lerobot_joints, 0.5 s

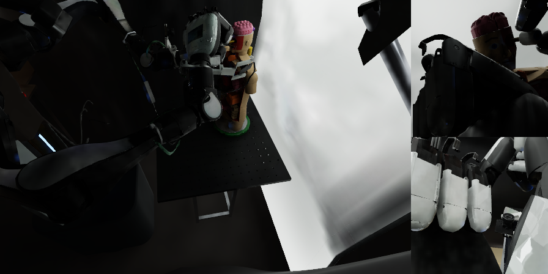R joints -6 -67 76 -41 65 -54, 516 -13 359, 12 84 -53, 6 -54 -84, 12, tips 52 97 72, 53 60 76, 28 80 14, 41 79 -2, 54 79 -14. L joints 23 -65 52 142 51 68, 519 128 363, 72 63 30, 66 -75 0, 76, tips 35 -126 76, 36 -24 80, 23 -73 15, 37 -72 0, 52 -72 -12. Camera 352 -564 630, 14 64 -76, 97 -23 -2
{"right_j1.pos": -5.6, "right_j2.pos": -66.7, "right_j3.pos": 75.9, "right_j4.pos": -41.3, "right_j5.pos": 65.2, "right_j6.pos": -53.7, "right_grip.pos": 13, "right_thumb_x.pos": 51.7, "right_thumb_y.pos": 96.6, "right_thumb_z.pos": 71.8, "right_index_x.pos": 53.0, "right_index_y.pos": 59.6, "right_index_z.pos": 76.2, "right_middle_x.pos": 27.6, "right_middle_y.pos": 80.0, "right_middle_z.pos": 14.3, "right_ring_x.pos": 40.7, "right_ring_y.pos": 78.9, "right_ring_z.pos": -1.8, "right_little_x.pos": 54.1, "right_little_y.pos": 78.8, "right_little_z.pos": -14.1, "left_j1.pos": 22.8, "left_j2.pos": -65.3, "left_j3.pos": 52.4, "left_j4.pos": 141.8, "left_j5.pos": 50.7, "left_j6.pos": 67.6, "left_grip.pos": 77, "left_thumb_x.pos": 35.1, "left_thumb_y.pos": -126.3, "left_thumb_z.pos": 76.3, "left_index_x.pos": 36.4, "left_index_y.pos": -23.8, "left_index_z.pos": 80.5, "left_middle_x.pos": 23.3, "left_middle_y.pos": -72.7, "left_middle_z.pos": 15.0, "left_ring_x.pos": 37.4, "left_ring_y.pos": -72.3, "left_ring_z.pos": 0.4, "left_little_x.pos": 52.5, "left_little_y.pos": -72.2, "left_little_z.pos": -12.1}

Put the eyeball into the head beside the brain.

{"right_j1.pos": -5.4, "right_j2.pos": -68.8, "right_j3.pos": 79.1, "right_j4.pos": -41.8, "right_j5.pos": 66.0, "right_j6.pos": -52.5, "right_grip.pos": 0, "right_thumb_x.pos": 51.7, "right_thumb_y.pos": 97.3, "right_thumb_z.pos": 72.0, "right_index_x.pos": 53.0, "right_index_y.pos": 59.5, "right_index_z.pos": 76.2, "right_middle_x.pos": 27.7, "right_middle_y.pos": 80.0, "right_middle_z.pos": 14.3, "right_ring_x.pos": 40.7, "right_ring_y.pos": 78.9, "right_ring_z.pos": -1.8, "right_little_x.pos": 54.1, "right_little_y.pos": 78.8, "right_little_z.pos": -14.1, "left_j1.pos": 22.8, "left_j2.pos": -65.3, "left_j3.pos": 52.4, "left_j4.pos": 141.8, "left_j5.pos": 50.7, "left_j6.pos": 67.6, "left_grip.pos": 82, "left_thumb_x.pos": 35.3, "left_thumb_y.pos": -125.5, "left_thumb_z.pos": 76.4, "left_index_x.pos": 36.5, "left_index_y.pos": -24.6, "left_index_z.pos": 80.4, "left_middle_x.pos": 23.3, "left_middle_y.pos": -72.7, "left_middle_z.pos": 15.0, "left_ring_x.pos": 37.4, "left_ring_y.pos": -72.3, "left_ring_z.pos": 0.4, "left_little_x.pos": 52.5, "left_little_y.pos": -72.2, "left_little_z.pos": -12.1}
